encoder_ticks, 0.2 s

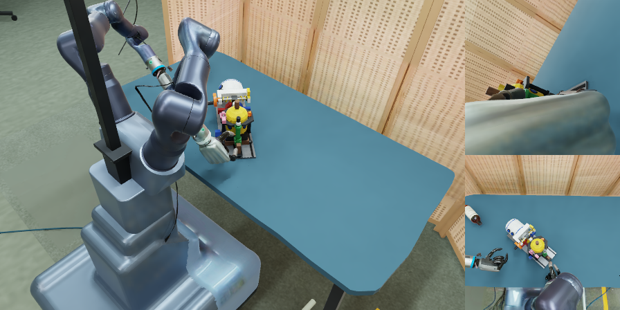R joints 128 -96 3 -107 82 55 -252, 312 -71 113, 99 -2 -13, -12 -48 -87, 47, tips -12 87 126, -27 125 149, -30 77 98, -43 78 81, -58 81 72. L joints -48 -75 4 -44 157 86 77, 371 200 166, 82 -48 -31, -57 -64 -52, 34, tips -2 90 120, 15 117 148, 17 78 90, 32 83 76, 51 85 69. Camera -399 -758 994, 52 50 -69, 70 -71 1
3507,955,2081,834,2983,2670,-817,47,-12,87,126,-27,125,149,-30,77,98,-43,78,81,-58,81,72,1499,1193,2088,1548,3832,3030,2919,34,-2,90,120,15,117,148,17,78,90,32,83,76,51,85,69

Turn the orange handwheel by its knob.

3511,958,2085,826,2986,2672,-812,50,-12,87,126,-27,124,149,-30,77,98,-43,78,81,-58,81,72,1506,1202,2087,1545,3830,3041,2919,40,-2,90,120,15,117,148,17,78,90,32,83,76,51,85,69
